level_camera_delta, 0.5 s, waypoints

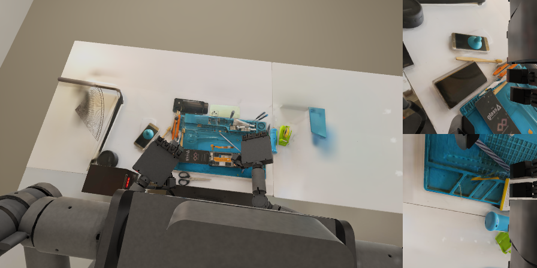R 247 995 187, 34 90 -27, -69 4 -72, 71, tips -106 -35 153, -139 -108 149, -121 -131 148, -51 -80 42, -35 -101 41. L -152 885 144, -25 96 10, -10 -13 99, 76, tips -107 43 150, -142 125 146, -117 143 148, -47 84 40, -29 104 40. Camera 1035, 0 96 30, 100 0 0

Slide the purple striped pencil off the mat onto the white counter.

R508500475499502503499t500500500i500500500m500500500r500500500l500500499 L500500500500500500499t500500500i500500500r500500500l500500500
